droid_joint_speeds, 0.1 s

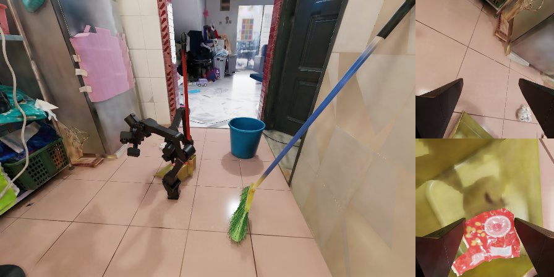R joints 82 95 64 -59 0 36, 41 28 63, 1 0 -100, 71 -70 1, 65. L joints -22 60 69 -55 -1 -45, 266 144 269, 65 -25 -72, 21 -85 49, 80. Camera -251 963 782, 6 -88 -47, -100 -7 0

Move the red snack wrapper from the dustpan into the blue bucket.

[-0.02, 0.00, 0.01, -0.01, 0.00, -0.02, 0.30, 0.00, 0.00, 0.00, 0.00, 0.00, 0.00, 0.07]
